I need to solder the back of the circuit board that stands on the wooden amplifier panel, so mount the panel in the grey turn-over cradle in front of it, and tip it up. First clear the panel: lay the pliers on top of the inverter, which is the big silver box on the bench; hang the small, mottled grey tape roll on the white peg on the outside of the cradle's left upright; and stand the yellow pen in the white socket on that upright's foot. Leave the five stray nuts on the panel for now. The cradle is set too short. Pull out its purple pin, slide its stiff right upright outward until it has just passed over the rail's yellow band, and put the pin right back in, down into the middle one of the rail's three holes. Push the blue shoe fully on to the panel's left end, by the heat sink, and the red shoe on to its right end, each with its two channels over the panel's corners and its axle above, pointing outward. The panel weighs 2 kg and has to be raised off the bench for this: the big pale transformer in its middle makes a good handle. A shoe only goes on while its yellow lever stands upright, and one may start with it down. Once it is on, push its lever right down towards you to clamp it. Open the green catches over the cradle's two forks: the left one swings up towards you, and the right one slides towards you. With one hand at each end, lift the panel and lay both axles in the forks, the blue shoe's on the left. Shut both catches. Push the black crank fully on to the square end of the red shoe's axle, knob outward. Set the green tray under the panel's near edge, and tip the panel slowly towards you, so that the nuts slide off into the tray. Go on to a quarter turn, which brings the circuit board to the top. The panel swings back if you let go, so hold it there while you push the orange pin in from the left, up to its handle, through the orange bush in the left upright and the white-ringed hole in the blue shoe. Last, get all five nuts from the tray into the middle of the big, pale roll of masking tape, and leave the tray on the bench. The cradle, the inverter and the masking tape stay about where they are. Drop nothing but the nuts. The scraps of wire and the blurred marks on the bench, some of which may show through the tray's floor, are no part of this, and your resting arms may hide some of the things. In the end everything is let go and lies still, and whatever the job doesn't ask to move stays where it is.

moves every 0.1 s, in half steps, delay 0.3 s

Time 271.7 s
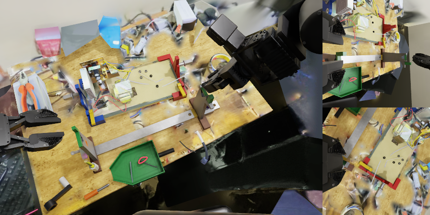C566 R534654337466590526562500579000e618587284 L433651303577556532536503407030e383592200

L491520492494496501500
R500520500 L505538497492496500500
R500540500 L518556500490494500500
R503542488 L527568498488494499500
R504532480 L528568496488494499500
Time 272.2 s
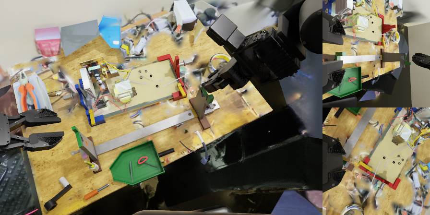C566 R534655338466590527562500579000e618587283 L433651304576556532536504407030e383592201

R509516477 L514548493490496500477
R512508474 L500530490492498500477
R512504472 L493522492494496501484
R511502470 L493520492494496501495
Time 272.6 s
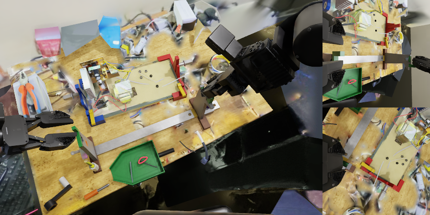C566 R534661336465590527562500579000e619589282 L439659305576557532538501408028e384596203

R511502470 L493520492492496500500
R510502472 L493520492492496500500
R506502483 L493520492494496499500
R501502494 L494520490494496499500
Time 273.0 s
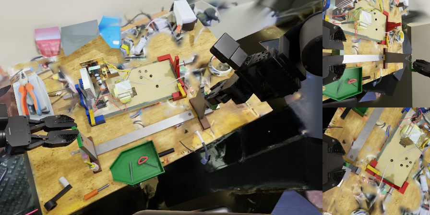C566 R537661330466590527562500579000e623589279 L439660305576557531538501407010e384596204

R496474507500500500514 L494516489503496505500
R492446517500502500506 L495512487512498509500
R493456521 L494516489507498506500
R485492540509514504507 L495514487511496506500
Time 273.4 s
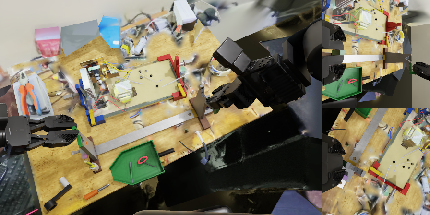C566 R537661328466590526562501579001e624589277 L439660305576557532538502408010e384596203

R476518554511524504508 L495510485518496510500
R477522542507520504507 L495514485514496509500
R476520544507518506514 L495514485512498509500
R472520555509520506512 L496514483516498510500
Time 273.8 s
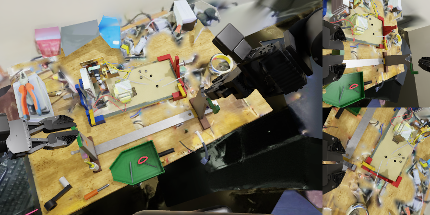C566 R535655334466588533567498574007e622588279 L440658305572556540538517409010e384592199

R470524561509520506509 L496514483517496508500
R482518537505512503500e479528512 L495516487507496506500
R484520537505514503512e479532510 L495518485507498506500
R474522554507518508511 L495516485512498509500
